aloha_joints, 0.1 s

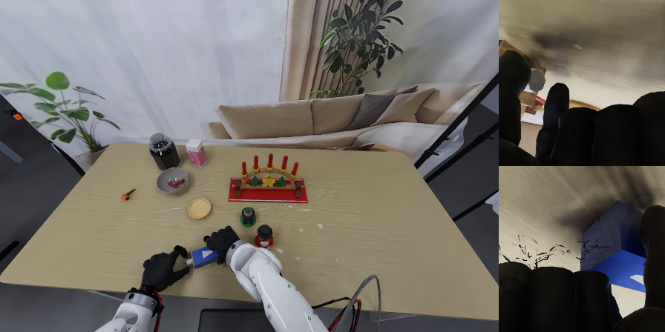R joints -100 -87 54 -96 -100 -11 21, 320 99 19, -16 47 -86, -94 -35 -1, 43, tips 2 -118 208, 14 -167 199, -4 -128 129, 4 -129 100, 23 -132 101. L joints 127 -48 -67 -104 41 13 34, 281 205 23, 30 -71 -64, 93 37 3, 26, tips -14 143 194, -3 169 186, -21 138 96, -6 135 87, 11 128 81. Camera 90 -17 708, 67 1 -74, 1 -100 -1
[2.222, -0.830, -1.171, -1.810, 0.721, 0.229, 0.595, 0.27, -0.014, 0.143, 0.194, -0.003, 0.169, 0.186, -0.021, 0.138, 0.096, -0.006, 0.135, 0.087, 0.011, 0.128, 0.081, -1.745, -1.525, 0.939, -1.671, -1.743, -0.197, 0.358, 0.45, 0.002, -0.118, 0.208, 0.014, -0.167, 0.199, -0.004, -0.128, 0.129, 0.004, -0.129, 0.100, 0.023, -0.132, 0.101]

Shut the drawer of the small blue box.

[2.286, -0.771, -1.241, -1.900, 0.670, 0.266, 0.570, 0.31, -0.014, 0.143, 0.194, -0.003, 0.169, 0.186, -0.021, 0.138, 0.096, -0.006, 0.135, 0.087, 0.010, 0.128, 0.081, -1.745, -1.527, 0.938, -1.668, -1.746, -0.196, 0.359, 0.63, -0.006, -0.109, 0.211, 0.009, -0.178, 0.204, -0.004, -0.128, 0.129, 0.004, -0.129, 0.100, 0.023, -0.132, 0.101]
